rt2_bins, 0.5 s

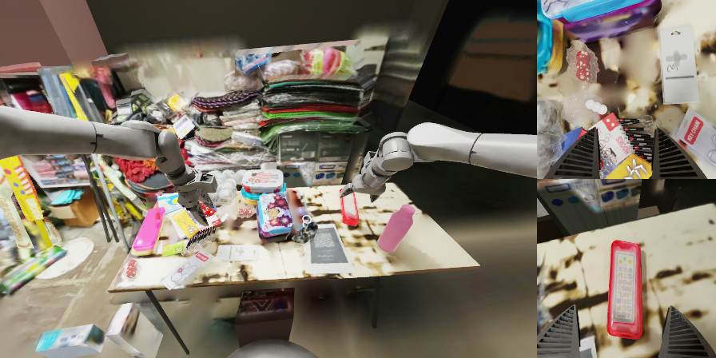R 659 -337 139, 44 -9 -89, -21 -98 0, 111. L 578 258 118, 17 -16 -97, -98 4 -18, 71. Base. Camera 54 26 684, 80 0 -60, 0 -100 1

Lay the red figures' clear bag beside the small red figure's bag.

0 128 128 128 128 128 128 17 193 56 120 100 132 205 102 128 128 128
